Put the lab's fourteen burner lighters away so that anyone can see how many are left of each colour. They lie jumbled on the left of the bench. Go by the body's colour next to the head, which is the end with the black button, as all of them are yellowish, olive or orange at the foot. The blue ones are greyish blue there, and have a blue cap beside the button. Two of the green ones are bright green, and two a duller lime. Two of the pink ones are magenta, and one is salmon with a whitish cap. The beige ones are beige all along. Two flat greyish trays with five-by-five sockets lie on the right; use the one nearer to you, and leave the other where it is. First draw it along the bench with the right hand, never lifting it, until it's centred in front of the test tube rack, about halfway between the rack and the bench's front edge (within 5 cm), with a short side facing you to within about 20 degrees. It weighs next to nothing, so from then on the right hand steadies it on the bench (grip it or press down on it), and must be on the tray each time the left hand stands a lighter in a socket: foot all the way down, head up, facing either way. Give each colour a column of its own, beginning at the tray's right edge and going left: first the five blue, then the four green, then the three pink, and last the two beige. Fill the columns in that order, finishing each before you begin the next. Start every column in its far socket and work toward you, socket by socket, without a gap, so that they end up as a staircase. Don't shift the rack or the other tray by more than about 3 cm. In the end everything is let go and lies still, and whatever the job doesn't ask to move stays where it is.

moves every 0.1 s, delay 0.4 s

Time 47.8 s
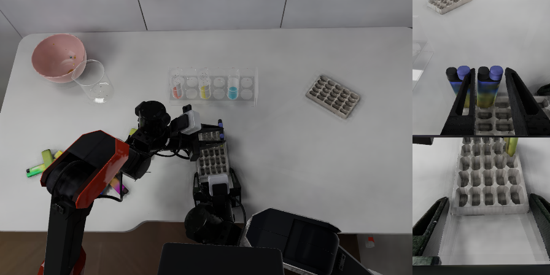C566 R496715319490536593599501510077 L503699337597520512512504401026

L494497499
L487493499
R501502500 L481489498
L476485499496494502506
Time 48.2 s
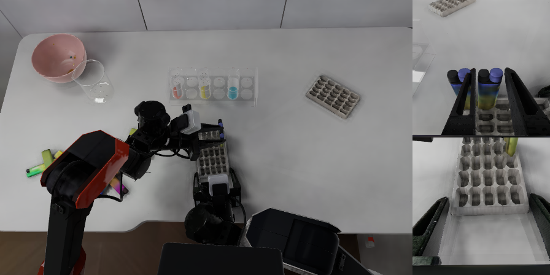C566 R496715319490536593599501510077 L503699337597520512511504401026

L474484498492489505506
R500502499 L474482497491486505500
R500502499 L474479496491486505500
R501502499 L472481495490486505500
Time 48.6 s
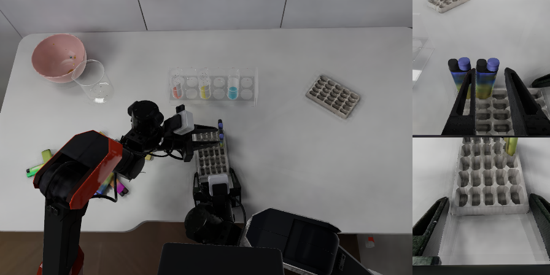C566 R496715319490536593599501510077 L496698336596524514515498401029

L471481495490486505500
R501502500 L471483495490486505500
L471483495490486505500
R501502499 L470485495490485505500
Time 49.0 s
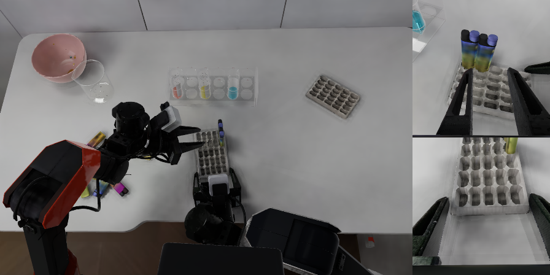C566 R496715319490536593599501510077 L487696334590535525532485407031

R501502499 L470486496491485505500
L471486497491486505500
L472488497491486505500
L471490497491485505500
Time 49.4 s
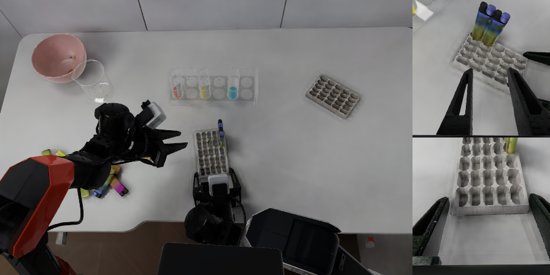C566 R496715319490536593599501510077 L476694332580550534552472419031

L471491496491486506500
L471492497491486506500
L472494498491485506500
L471497497491485506500
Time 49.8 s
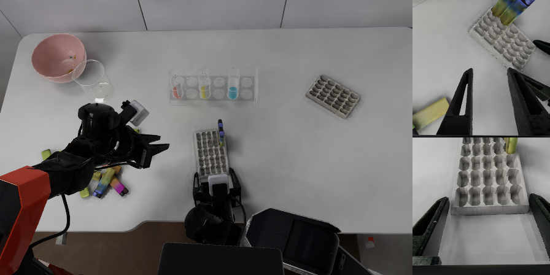C566 R496715319490536593599501510077 L464693330566564539571465438031

R501502499 L471498497491486506500
L470499497491486506500
L470500497491486507500
R501502500 L469502497490485507500
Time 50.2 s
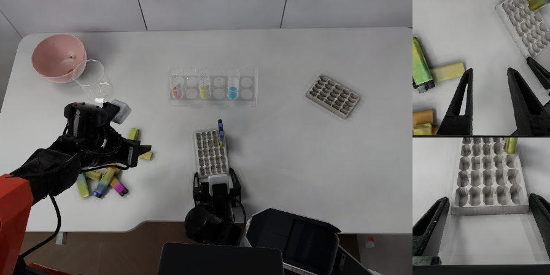C566 R496715319490536593599501510077 L454693328553575540583464456031

L469503497490485507500
R501502499 L468505497490485507500
R500502499 L468507497490485507500
R501502499 L468509496490485507500
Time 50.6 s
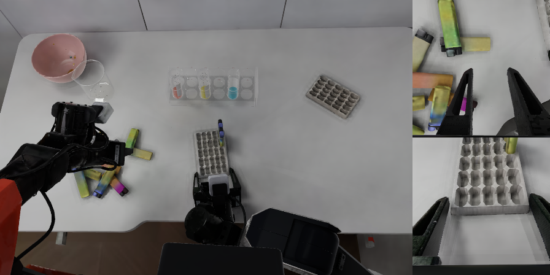C566 R496715319490536593599501510077 L443694326538585537592468478031

R501502500 L468510496490485508500
L468510496489486508500
L470510496490487507500
L481508499494491504500
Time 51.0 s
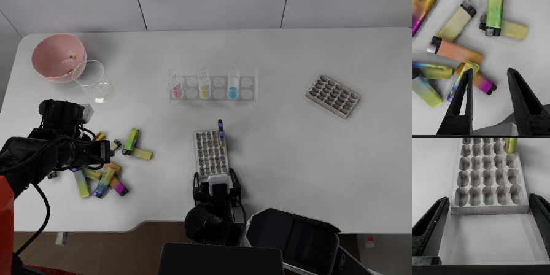C566 R496715319490536593599501510077 L431696324522593531597476501031

R500502499 L483508499494492504500
R500502499 L482507498493492505500
R501502499 L484507498493493505500
R501502499 L487508499494494504500
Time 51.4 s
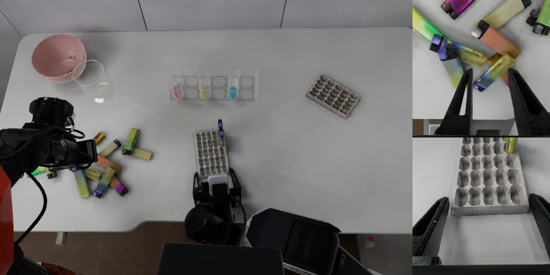C566 R496715319490536593599501510077 L420700322508597521597487520031

L490508500495495503500
R501502500 L491507500495496503500
L492506500495496503500
L495507501497498502500
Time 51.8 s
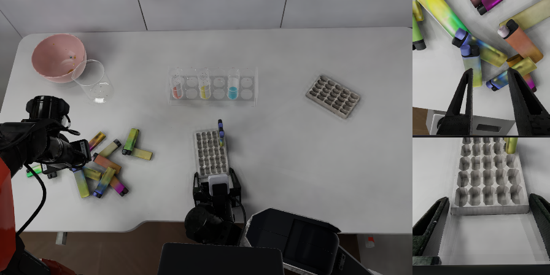C566 R496715319490536593599501510077 L415701321501599514596495528031

R500502499 L498509501
R500502499 L499509501
R501502499 L499506500
R501502499 L499503500
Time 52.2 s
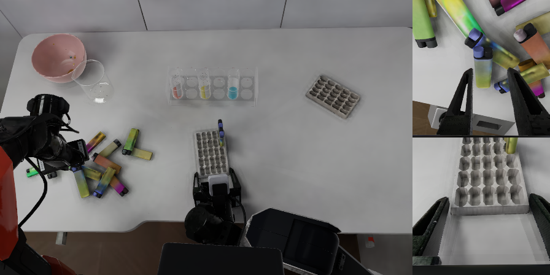C566 R496715319490536593599501510077 L413704320498600509595499533031

L499502501
L499501501
hold
R501502500
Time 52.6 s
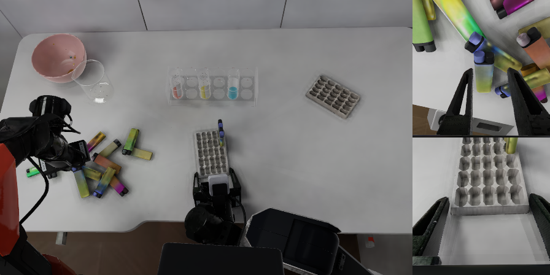C566 R496715319490536593599501510077 L413705320498600508595499533031

R501502500
R501502499
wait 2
R501502500
R501502500
hold
L498505499501499499500
L496510498
R500502499 L497512496
R500502499 L499511498
R501502499 L500510498
R501502500 L501510498
R501502499 L501507498
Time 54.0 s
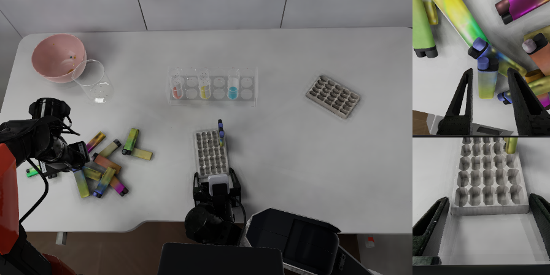C566 R496715319490536593599501510077 L411709320497599510594499534031

L501505499
L501503499499500500469
L501501499499500500469
R501502500 L502501499500500500479
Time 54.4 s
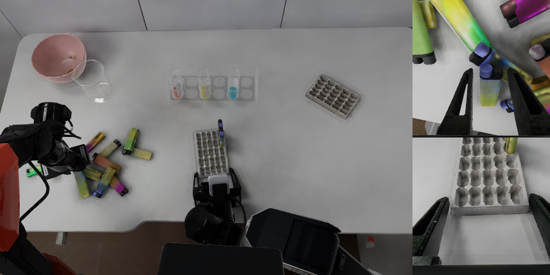C566 R496715319490536593599501510077 L411712320497600510594499534031

R501502500 L502501499500500499479
L501501499500500499479
R500502499 L501498499
R501502499 L501495499
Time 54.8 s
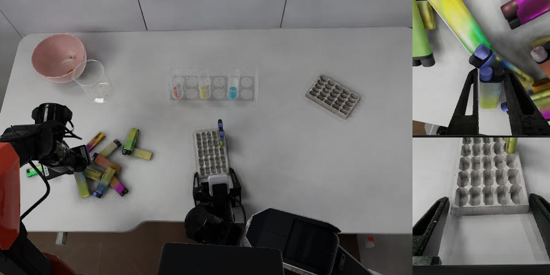C566 R496715319490536593599501510077 L411712320497600510594499534022

R501502499 L501488500
L501482501
R501502499 L501473503
L501467503
L500475504
R501502500 L500488503
L500496501
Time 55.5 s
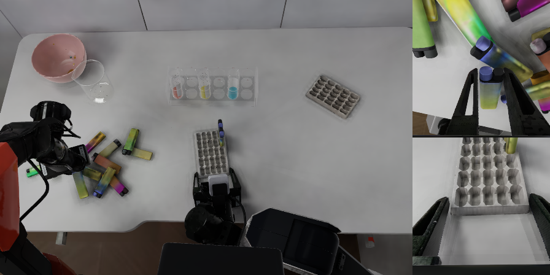C566 R496715319490536593599501510077 L411706319497600506594500534022

R501502499 L500497500
L500497500
L500497500
R501502500 L500498500
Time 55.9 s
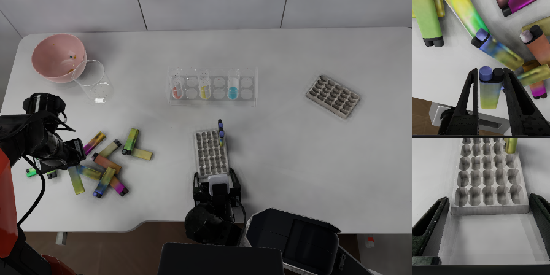C566 R496715319490536593599501510077 L411702320498600508594499534022

hold
hold
R501502499
hold
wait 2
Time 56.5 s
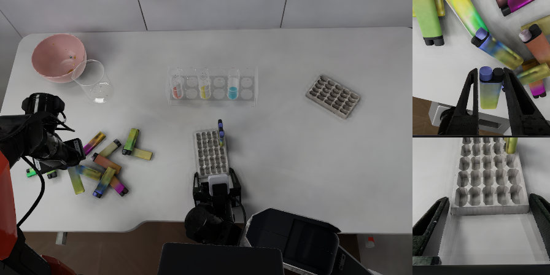C566 R496715319490536593599501510077 L411702320498600509594499534022

L507497501503504499490
L513495502506508497490
L521491502509511495490
R501502499 L526489501510513495490
L530487501511515495490
R501502499 L533487502511516494490
L534487502512517494490
L534487502512517494490
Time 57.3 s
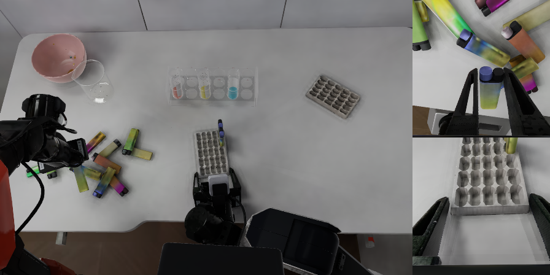C566 R496715319490536593599501510077 L417699321505598518597490523022

L534488501512517494490
L534488502512517494490
R501502500 L534490501512516494490
L533491501512516494490
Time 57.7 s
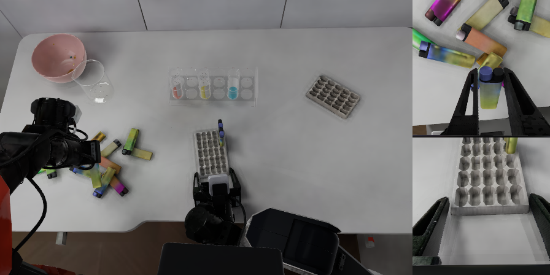C566 R496715319490536593599501510077 L429695323519593530598480499022

L532492500512517494490
L532493501512516495490
L531495500512516495490
L532497500512516495490
